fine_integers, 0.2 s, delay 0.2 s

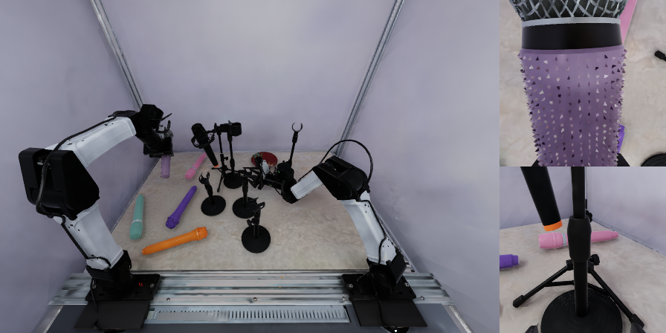R 444 7 99, 49 87 -5, 87 -49 1, 57. L 435 364 218, 48 5 -87, 17 -98 4, 38. Camera -167 3 662, 76 0 -65, 0 -100 0
44422,708,9925,-16169,-9560,-15461,5740,43464,36413,21841,-30278,-2733,-7860,3824

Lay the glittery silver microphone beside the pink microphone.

44346,791,9926,-16156,-9572,-15449,5802,44348,38169,13924,-30673,-2932,-4801,0
